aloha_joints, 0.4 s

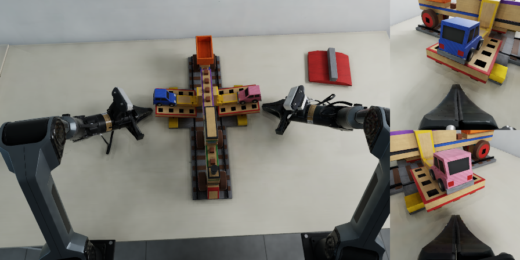R joints -12 131 -62 -88 -59 30, 433 -205 25, 44 79 -43, 87 -49 0, 0. L joints 8 131 -58 79 -57 -26, 430 173 24, 46 -77 -44, -86 -51 -1, 0. Camera -25 34 827, 43 -1 -90, -3 -100 0
[0.132, 2.283, -1.011, 1.383, -0.990, -0.459, 0.00, -0.218, 2.293, -1.077, -1.541, -1.031, 0.523, 0.00]

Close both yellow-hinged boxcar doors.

[0.132, 2.283, -1.011, 1.383, -0.990, -0.459, 0.00, -0.211, 2.296, -1.081, -1.532, -1.019, 0.514, 0.00]
